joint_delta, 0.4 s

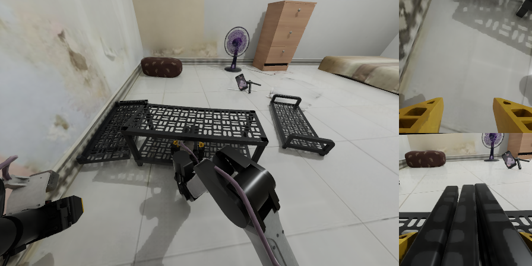R joints 38 134 65 68 45 2, 498 19 105, 99 -12 -2, -12 -99 -2, 93. L joints 37 47 45 -55 9 13, 189 330 177, 53 21 -82, 36 -93 0, 47. Camera 59 -2 547, 76 -5 -65, -4 -100 3

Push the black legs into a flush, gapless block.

R501519503504504499501 L500500500500500500499
